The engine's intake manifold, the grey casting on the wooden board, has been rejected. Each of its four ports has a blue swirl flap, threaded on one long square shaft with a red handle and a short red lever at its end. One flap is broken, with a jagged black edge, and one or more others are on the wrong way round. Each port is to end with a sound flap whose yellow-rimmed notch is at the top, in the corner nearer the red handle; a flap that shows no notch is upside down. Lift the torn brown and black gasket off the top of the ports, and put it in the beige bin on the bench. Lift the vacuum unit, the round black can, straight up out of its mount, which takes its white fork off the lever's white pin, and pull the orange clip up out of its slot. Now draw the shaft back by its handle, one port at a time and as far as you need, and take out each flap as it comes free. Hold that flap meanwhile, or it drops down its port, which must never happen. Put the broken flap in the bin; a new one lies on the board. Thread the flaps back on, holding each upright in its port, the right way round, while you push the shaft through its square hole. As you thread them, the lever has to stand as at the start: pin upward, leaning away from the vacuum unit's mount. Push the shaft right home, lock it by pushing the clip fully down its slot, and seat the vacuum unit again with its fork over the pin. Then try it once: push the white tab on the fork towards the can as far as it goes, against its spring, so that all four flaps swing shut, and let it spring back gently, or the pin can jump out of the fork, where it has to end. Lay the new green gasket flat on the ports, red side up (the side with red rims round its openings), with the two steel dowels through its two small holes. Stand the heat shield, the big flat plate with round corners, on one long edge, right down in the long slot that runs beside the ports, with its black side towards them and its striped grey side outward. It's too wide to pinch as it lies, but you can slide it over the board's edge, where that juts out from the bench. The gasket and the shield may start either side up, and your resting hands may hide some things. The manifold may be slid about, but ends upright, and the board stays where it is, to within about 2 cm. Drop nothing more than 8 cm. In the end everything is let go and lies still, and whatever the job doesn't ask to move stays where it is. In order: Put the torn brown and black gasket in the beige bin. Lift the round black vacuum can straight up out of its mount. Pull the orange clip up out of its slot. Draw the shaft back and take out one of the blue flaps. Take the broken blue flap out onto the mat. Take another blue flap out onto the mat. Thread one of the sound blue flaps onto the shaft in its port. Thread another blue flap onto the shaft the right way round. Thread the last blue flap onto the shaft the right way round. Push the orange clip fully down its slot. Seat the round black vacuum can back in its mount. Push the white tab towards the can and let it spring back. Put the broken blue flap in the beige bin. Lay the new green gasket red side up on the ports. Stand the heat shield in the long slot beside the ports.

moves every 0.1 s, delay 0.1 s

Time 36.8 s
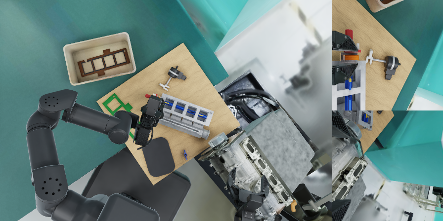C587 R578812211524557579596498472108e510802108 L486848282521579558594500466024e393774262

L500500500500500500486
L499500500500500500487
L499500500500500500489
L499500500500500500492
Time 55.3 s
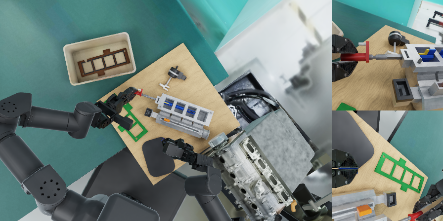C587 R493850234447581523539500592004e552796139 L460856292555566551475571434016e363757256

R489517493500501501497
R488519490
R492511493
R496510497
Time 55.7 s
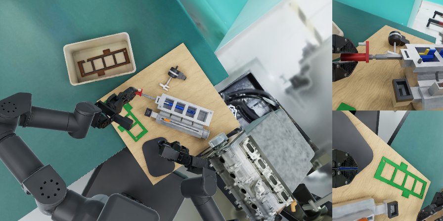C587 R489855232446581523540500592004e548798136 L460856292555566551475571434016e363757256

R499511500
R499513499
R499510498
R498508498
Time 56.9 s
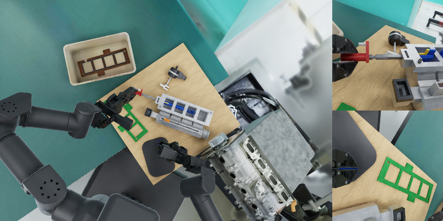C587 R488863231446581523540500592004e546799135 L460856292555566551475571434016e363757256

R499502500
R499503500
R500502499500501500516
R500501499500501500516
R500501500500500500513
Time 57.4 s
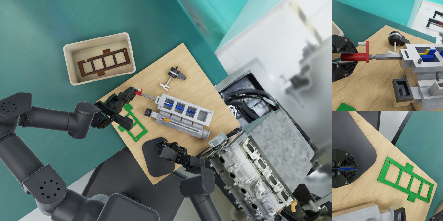C587 R488864231446581523540500592010e546799135 L460856292555566551475571434016e363757256

R501501500500500500505
hold
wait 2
R500485500
R500471500
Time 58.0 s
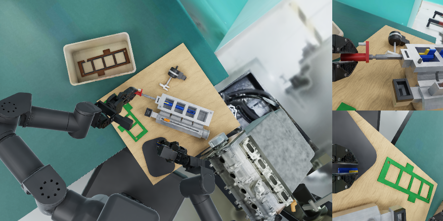C587 R488863231446581523540501592018e546799135 L460856292555566551475571434016e363757256

R506468509
R512474516502500501500
R518479521502500502500
R520484523501499502500
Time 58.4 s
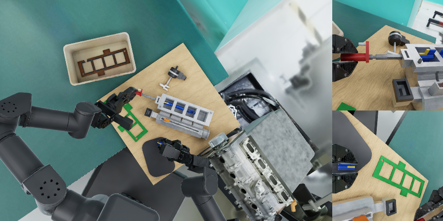C587 R490852234445580523540501592018e549797137 L460856292555566551475571434016e363757256

R523486526501499502500
R522486527502500502500
R522487527502500502500
R521488526502499502500
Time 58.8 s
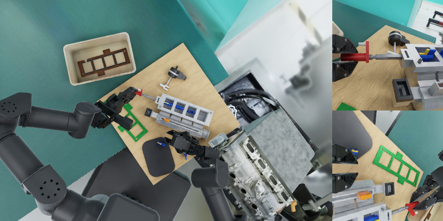C587 R498847243442578524538501592018e551796143 L460856292555566551475571434016e363757256

R522490527502499502500
R522491526501500503500
R522492526501500503500
R523493527501499502500
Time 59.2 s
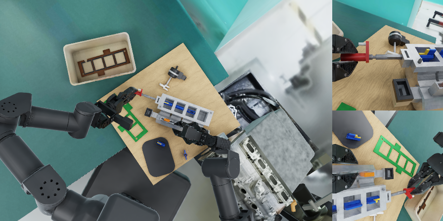C587 R506844253438575524537501593018e553794150 L460856292555566551475571434016e363757256

R514495517
R512496516501500501500
R511497516501500502500
R514497517501500502500
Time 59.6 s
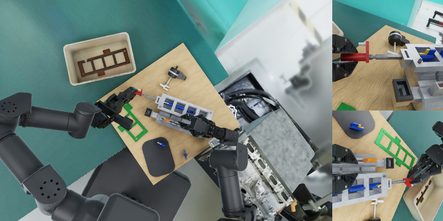C587 R512842260437573524536500593018e554792157 L460856292555566551475571434016e363757256

R508498510
R507499508
R506499508
R506498509501500501500
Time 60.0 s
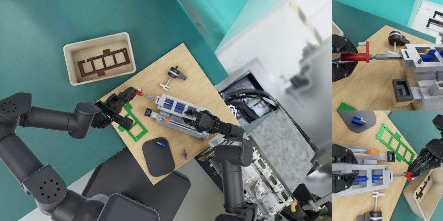C587 R516842264436572524536500593018e554791160 L460856292555566551475571434016e363757256

R504499507
R504499506
R503498506500499501500
R503499506
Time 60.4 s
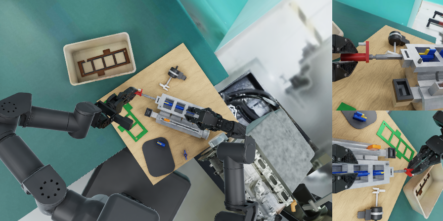C587 R518842267435572525535500594018e554791163 L460856292555566551475571434016e363757256

R504500505
R502499503
R500499502
hold
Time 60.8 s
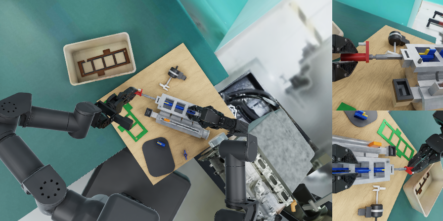C587 R520842268434571525535500594018e553790165 L460856292555566551475571434016e363757256

hold
hold
R499506500
R499512500
R499514500
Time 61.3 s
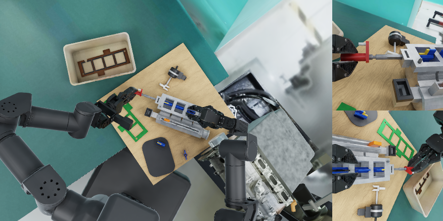C587 R520843269434571525535500594018e553790165 L460856292555566551475571434016e363757256

R500509499
R500508499
R500508500500500501500
R499509499
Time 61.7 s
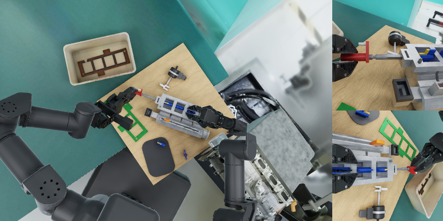C587 R520846269434571525535500594018e552791166 L460856292555566551475571434016e363757256

R500507499
R500507499
R500507500
R499506500
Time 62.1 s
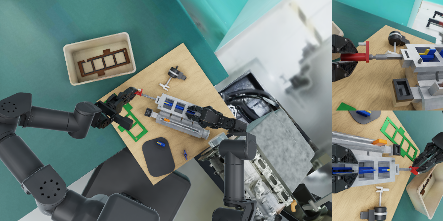C587 R520849269433570524535500594018e552791166 L460856292555566551475571434016e363757256

R499504500
hold
hold
hold
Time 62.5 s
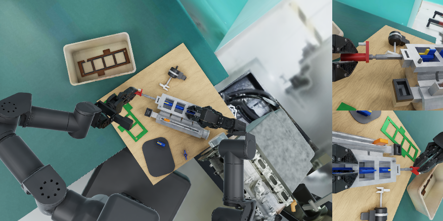C587 R519850269433570524535500594018e551791166 L460856292555566551475571434016e363757256

R500501499500500500482
R500501499500500500482
R500500500500500500489
hold
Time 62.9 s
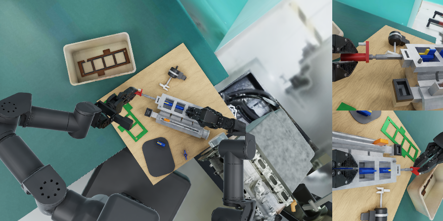C587 R519850268433570524535500594004e551791166 L460856292555566551475571434016e363757255

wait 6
L490500504
L482500507
L479500509
L488500505
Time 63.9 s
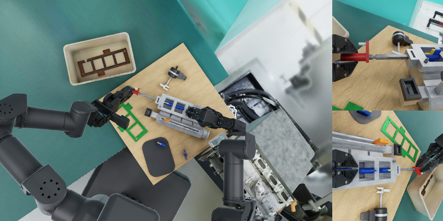C587 R519850268433570524535500594004e551791166 L456857294555566550475571434016e361755254

L490499504
L490499505
L490500505
L492499504
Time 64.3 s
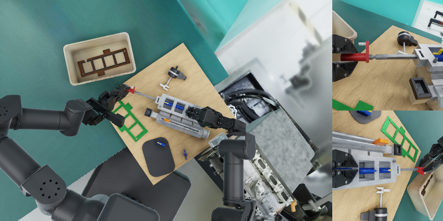C587 R519850268433570524535500594004e551791166 L452857295555567550475571434016e358753252

L492499504
L493499504
L493499504
L494499503
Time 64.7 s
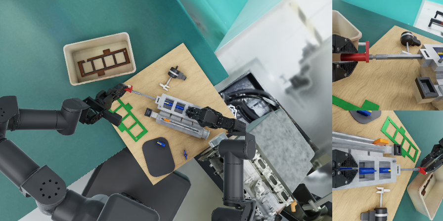C587 R519850268433570524535500594004e551791166 L449857297555567550475571434016e356752251

L497499502
hold
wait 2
R500485500
R500470500
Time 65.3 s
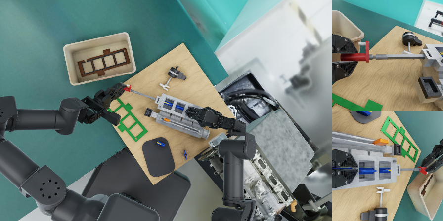C587 R519850268433571524535501594004e551791166 L447857297555567550475571434016e356752250

R498461500
R495462499
R483474495500497499497
R472485492500495498497
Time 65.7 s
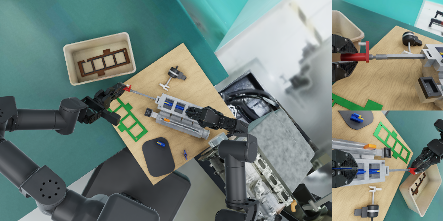C587 R518836268434571524534501594004e554790165 L447857297555567550475571434016e356752250

R466491489500494498497
R465493488500494499497
R466494487499494499497
R465495486499493499497
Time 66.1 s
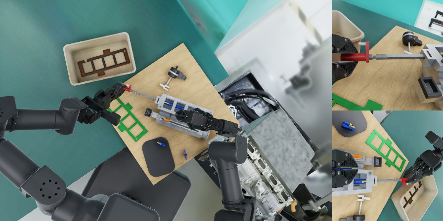C587 R505832264434573519528500596004e553790165 L447857297555567550475571434016e356752250

R465496485499493499497
R466498484499493499497
R467500483500492499497
R467502482500492500497
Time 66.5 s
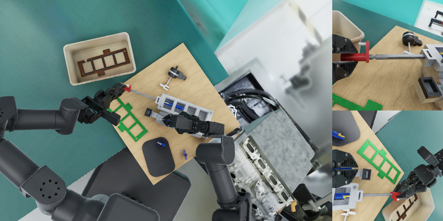C587 R492831258434574512518501598004e551791166 L447857297555567550475571434016e356752250

R469505480499492500497
R470507478499491500497
R473511476499490500497
R476514475499490501497
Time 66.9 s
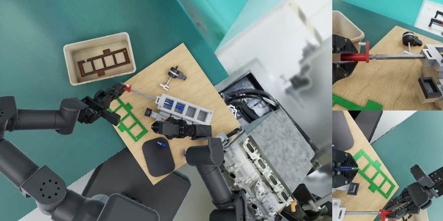C587 R481833251433574504507501600004e549793165 L447857297555567550475571434016e356752250

R480518474499490501497
R483521473499490501497
R489525473499491501497
R493526473500491502497
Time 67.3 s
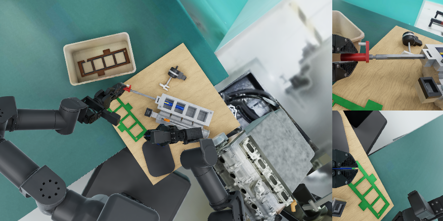C587 R473839241432573494492501600004e548795163 L447857297555567550475571434016e356752250

R497528474500492502497
R498529475499492502497
R499518484499495501497
R500516488499497501497
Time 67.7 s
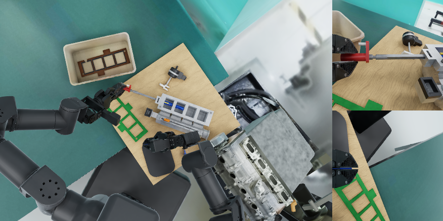C587 R471849232432572487481500598004e548796159 L447857297555567550475571434016e356752250

R501517488500496502497
R502520486499496501497
R501512491
R500510496
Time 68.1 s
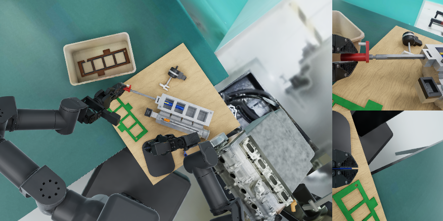C587 R472855228431571483476500597004e548797157 L447857297555567550475571434016e356752250

R500512498
R499512497
R498509497
R499507498
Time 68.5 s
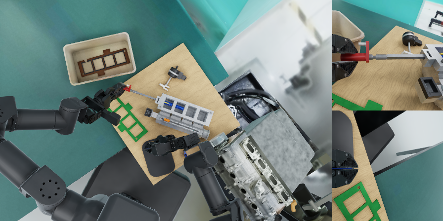C587 R472859227432571483476500597004e547797157 L447857297555567550475571434016e356752250

R499507499
R499507499
R499507498
R499506498
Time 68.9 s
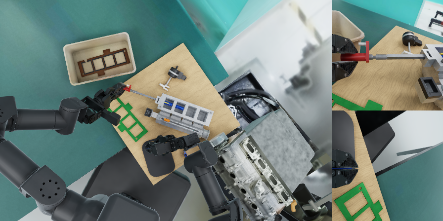C587 R472862227432571483476500597004e546798158 L447857297555567550475571434016e356752250

R498503498
R498501499
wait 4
R499501499
R500502499
R500502499500499501516
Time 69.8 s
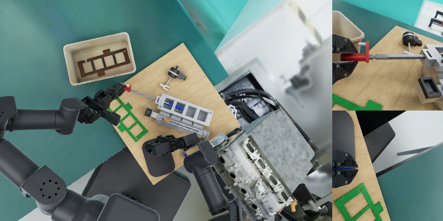C587 R472863227432571483476500597004e546798158 L447857297555567550475571434016e356752250

R500501500500499501516
R500500500500500500514
R500499500500500500505
hold
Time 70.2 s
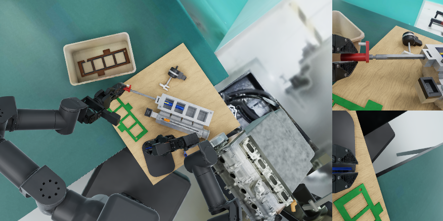C587 R472864227431570483475500597018e546798158 L447857297555567550475571434016e356752250

hold
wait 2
R500485500
R500470500
R506468510502503501500
